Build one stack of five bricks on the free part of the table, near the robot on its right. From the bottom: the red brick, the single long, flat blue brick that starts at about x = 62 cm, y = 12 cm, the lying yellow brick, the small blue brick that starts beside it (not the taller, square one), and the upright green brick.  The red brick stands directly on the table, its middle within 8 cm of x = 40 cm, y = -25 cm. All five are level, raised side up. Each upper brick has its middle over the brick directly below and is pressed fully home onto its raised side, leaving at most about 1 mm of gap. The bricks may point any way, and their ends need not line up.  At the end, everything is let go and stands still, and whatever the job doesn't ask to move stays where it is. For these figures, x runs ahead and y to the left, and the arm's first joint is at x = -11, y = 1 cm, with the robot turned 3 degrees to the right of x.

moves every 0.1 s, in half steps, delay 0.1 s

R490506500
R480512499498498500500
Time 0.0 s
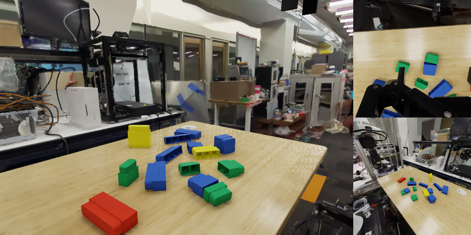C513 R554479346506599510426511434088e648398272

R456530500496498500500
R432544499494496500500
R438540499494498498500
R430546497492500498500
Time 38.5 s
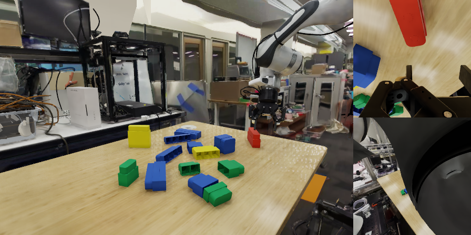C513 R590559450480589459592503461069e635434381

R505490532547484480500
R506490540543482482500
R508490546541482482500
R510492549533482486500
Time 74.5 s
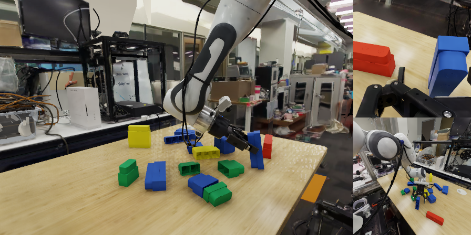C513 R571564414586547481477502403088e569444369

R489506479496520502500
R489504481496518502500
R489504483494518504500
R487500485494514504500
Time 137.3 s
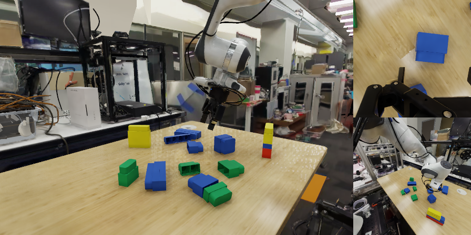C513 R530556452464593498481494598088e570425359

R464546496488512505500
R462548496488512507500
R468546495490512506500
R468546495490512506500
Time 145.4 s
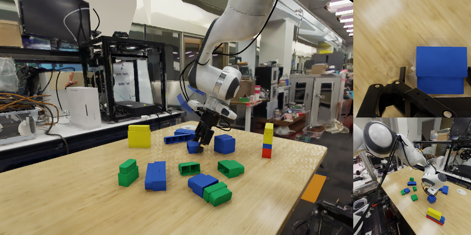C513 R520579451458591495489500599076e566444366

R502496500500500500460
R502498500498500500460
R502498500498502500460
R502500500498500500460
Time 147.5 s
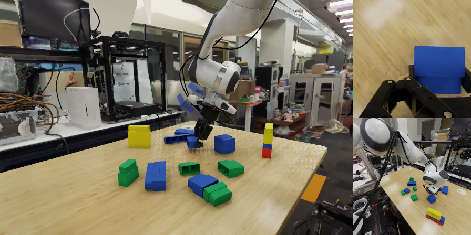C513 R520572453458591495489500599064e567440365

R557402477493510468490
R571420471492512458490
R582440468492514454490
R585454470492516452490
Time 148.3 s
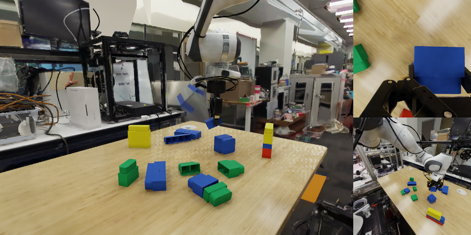C513 R543549450502599489505511599064e562428353

R576472492494514452490e480520491
R574476497494512450490
R572480501494512450490
R570482503494510448490
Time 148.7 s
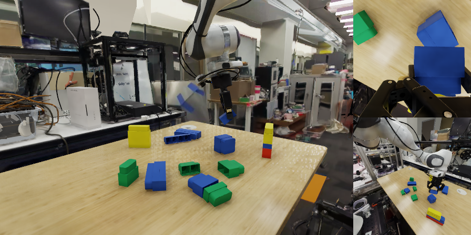C513 R557543446526595483516513598064e560429351

R568484505494510448490
R566484505494510448490
R564486507492508448490
R564488507492508448490
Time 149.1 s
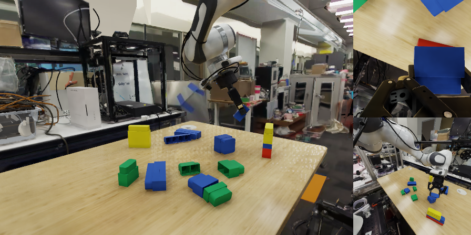C513 R570539445548584476528512595064e558435353

R564490509492508450490
R564494511492508450490
R563500513492508452490
R561502513490508453490
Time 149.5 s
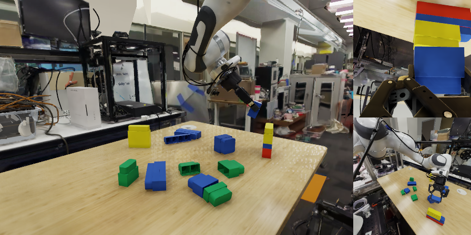C513 R581535443565569469536508593064e557443355

R555508513492506458490
R547512514492504462490
R525516515493500474490
R517520515493500480490
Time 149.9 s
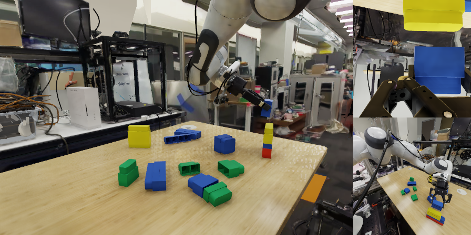C513 R593534442577550461544501590064e558454360

R511524515495500484490
R507522514495498488490
R501528514494496494490
R495532514496496498490
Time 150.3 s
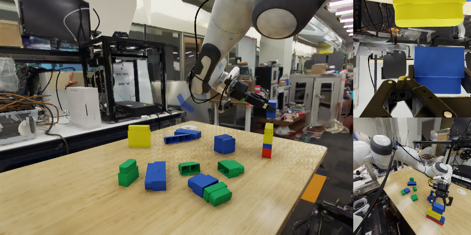C513 R596535442581543459546499589064e559459363

R491534514
R489534514496496502490
R487536511496496504490
R485538511496496504490
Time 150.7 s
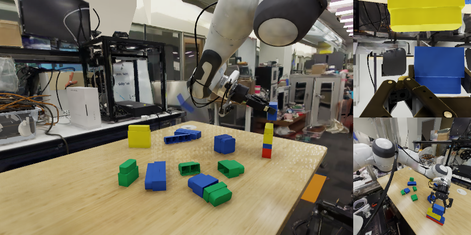C513 R597537442582541459546497589063e560463364

R486534509496496506490
R484530509496496506490e513510515
R484526507496496508490e513506513
R484524507496496508490
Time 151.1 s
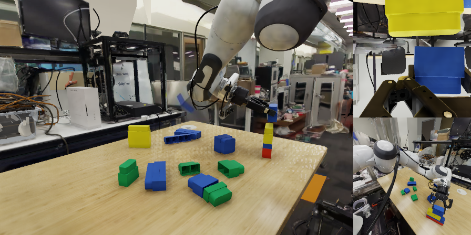C513 R597538443583539460545497589063e560464365

R482520507496498510490
R482518507496498510490
R484516505498498508490
R490510504498498506490
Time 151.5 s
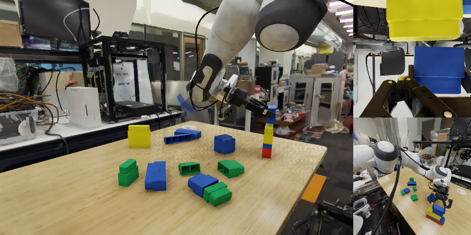C513 R596540444582541460545498590063e561465366

R496506500
hold
hold
hold
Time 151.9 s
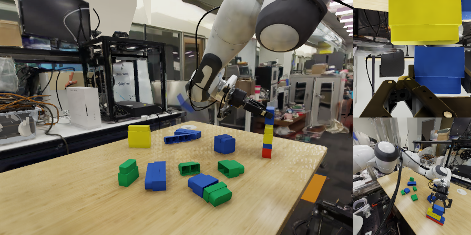C513 R595541444582541460544499590063e562465366

hold
R500506500496502502490
R502512500494502502490
R502518500494504502490
R502516502494504500490
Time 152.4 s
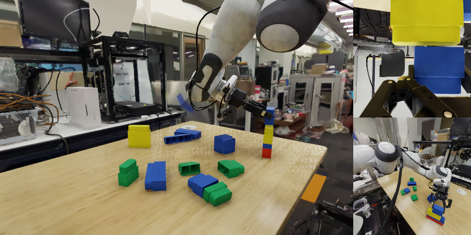C513 R595542444581542459545501589063e563465367

R502514502
R500512504
R498510502
R496510502
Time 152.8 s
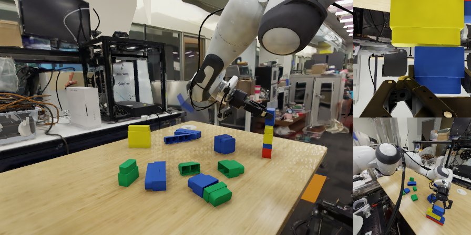C513 R595542444580542457546503589063e565467369

R498508500
R500508500
R502506500
hold
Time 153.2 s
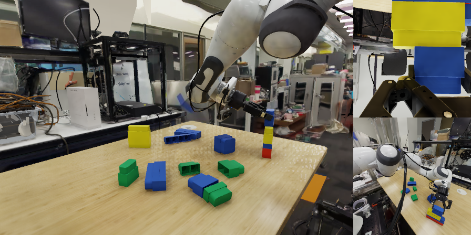C513 R595544444581540457546503589063e565469369

hold
hold
hold
hold
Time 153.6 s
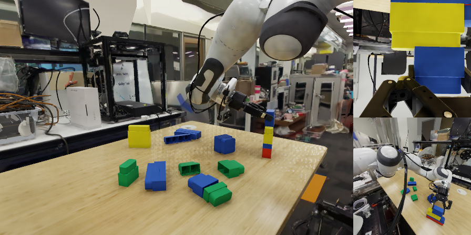C513 R595544444581540457546503589063e566469369

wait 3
R498506498
R498512498
R496516498
R498514500
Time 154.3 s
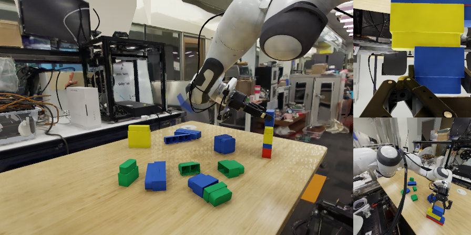C513 R595544444580541457546503589063e566469369

R498512500
R498508502
R500506502
R500506502e502494502
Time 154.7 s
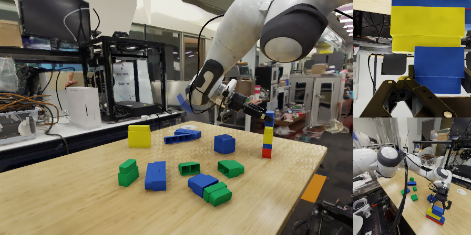C513 R595545444581540457546504589063e566470369

R500506502
R500506502
R500506502
R500506502
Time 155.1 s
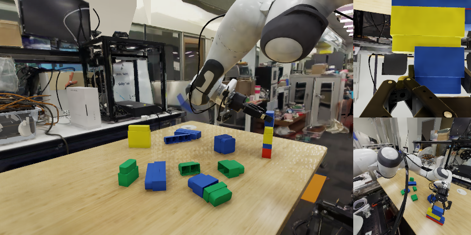C513 R595545444580540456546504589063e567471370

R500506502
R500504502e494492496
R502498504e492490494
R504498504
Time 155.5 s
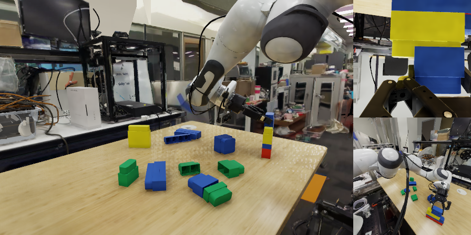C513 R595547443580540456547504588063e567471370

R502504502
R502514500502498500490
R500526500502498502490
R500536500502498504490
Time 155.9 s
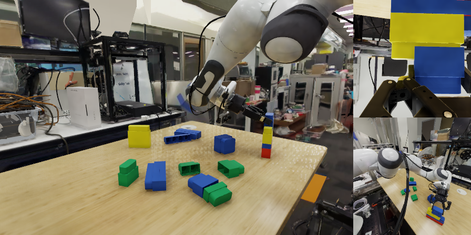C513 R594547444580541457546503589063e567471370

R498548500502498506490
R498560500502498508490
R498566498502500510490e510510506
R496576498503500512490e512512509
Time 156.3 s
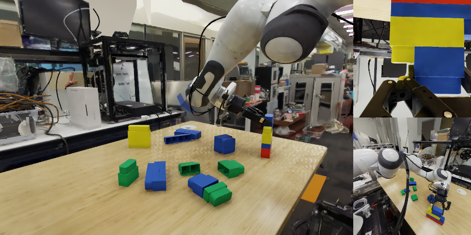C513 R594548444580541457546503589064e567471370

R494588498503500514490
R494586498503500514490
R494586498503500514490
R496564498504500510490
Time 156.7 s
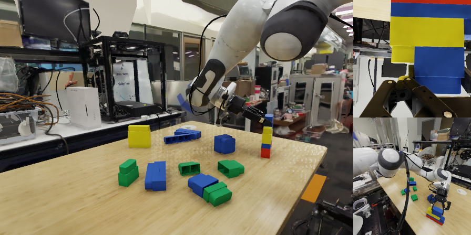C513 R594548444580541457546503589064e568470371

R500542498502500506490
R502522498502500502490
R506502498500500498490
R506502498
R504502498e502492502
R504504496e502492502
R502504496
R502504496
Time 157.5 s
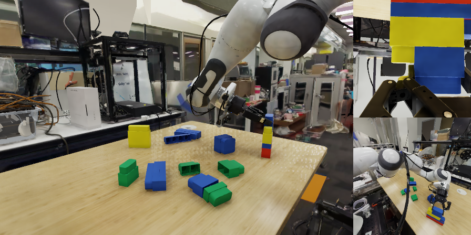C513 R595548444581540458545502589064e568470371

R502504496
R502504496
R502504496
R502504496
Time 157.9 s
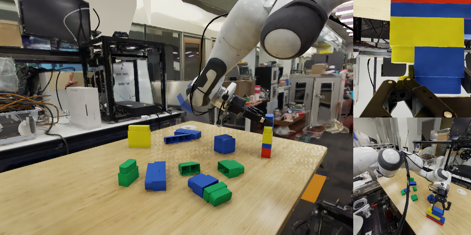C513 R595548444581541457546502589064e569470372

R502504496500500502524
R502504496500500502524
R500504496500500502524
R500498496498500500518
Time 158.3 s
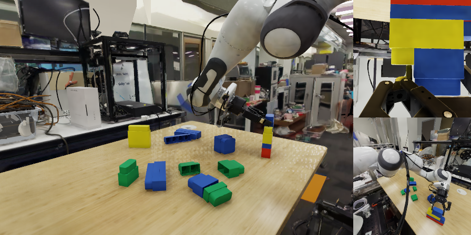C513 R595550444581541458546502589078e569470372

R498492498498500500510
R498488500
R498488500
R498490500
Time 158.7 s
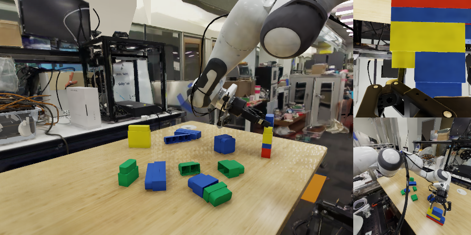C513 R595550444580542457546502589087e568469372

R500492498
R502494496
R502496496
R502496496
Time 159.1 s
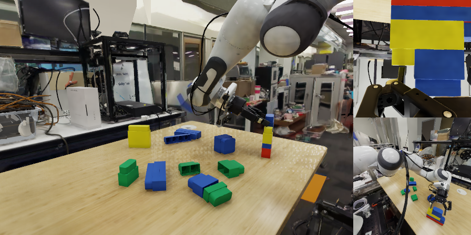C513 R595549444580542457546502589087e568469372

R502496498
R496488502
R490480506
R475458515
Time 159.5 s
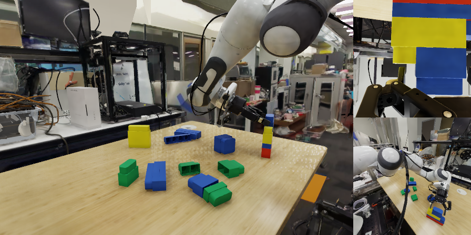C513 R595548443580541457546503589087e568469371

R461438524
R437420525502494504500
R419414526502488506500
R411436510500478510500
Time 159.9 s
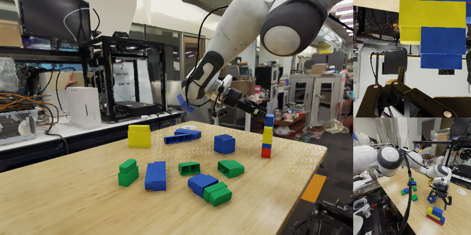C513 R588537445581541458545504589087e567467371

R408460492497472512500
R413482476495468512500
R416496464495466512500
R420502458495464514500
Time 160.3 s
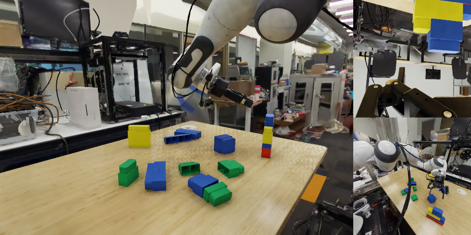C513 R573531443584545469531507595087e561460364

R428504459495468516500e453408428
R428506457493468518500e465408430
R428506457493468520500
R430508461493468520500
